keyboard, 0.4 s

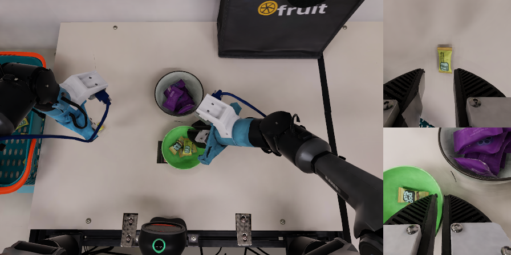R 2 653 177, -64 74 22, 49 17 85, 6. L -267 630 192, -1 100 4, 68 3 -73, 32. Camera 847, -1 96 27, 100 1 0

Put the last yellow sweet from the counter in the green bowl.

R> x6 L> d1
